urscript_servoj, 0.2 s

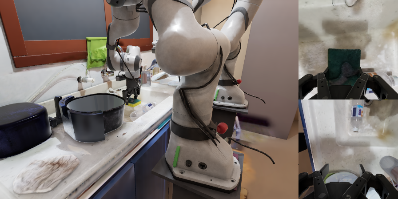R joints -7 -19 8 -158 -8 138 -84, 372 -321 162, 0 -14 -99, 100 1 -1, 81. L joints -13 40 -23 -114 38 152 -57, 497 -59 -16, 11 -1 -99, -14 -99 0, 70. Camera -123 747 384, 48 -80 -35, -86 -51 -1
servoj([-0.1143, -0.3357, 0.1444, -2.7642, -0.1425, 2.4153, -1.4621]) # right
rq_move(22) # right
servoj([-0.2220, 0.6974, -0.4002, -1.9872, 0.6677, 2.6517, -0.9941]) # left
rq_move(52) # left

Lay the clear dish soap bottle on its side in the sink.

rq_move(21) # right
servoj([-0.2425, 0.7857, -0.3708, -1.8844, 0.6876, 2.6523, -0.9789]) # left
rq_move(169) # left
